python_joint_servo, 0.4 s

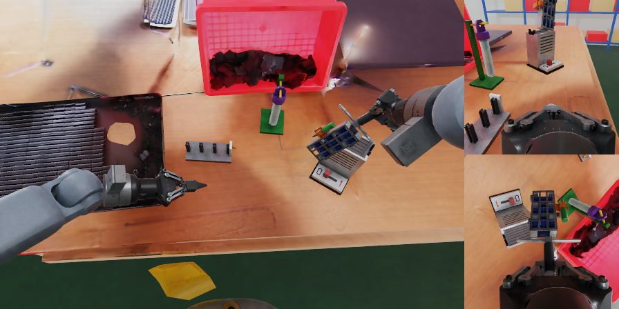R joints 64 17 -75 115 -7 -2 -78, 501 -321 340, 53 -5 -84, 67 64 38, 17. L joints -24 -29 88 -98 -65 -13 33, 441 52 114, 15 -90 -41, -99 -17 0, 0. Camera 155 0 901, 43 -3 -90, -5 -100 1
right.servo_j([1.123, 0.291, -1.305, 2.008, -0.119, -0.040, -1.370])
right.gripper.move(0.017)
left.servo_j([-0.416, -0.511, 1.538, -1.705, -1.137, -0.234, 0.578])
left.gripper.move(0.000)

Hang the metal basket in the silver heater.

right.servo_j([1.144, 0.394, -1.340, 2.000, -0.271, 0.017, -1.459])
right.gripper.move(0.000)
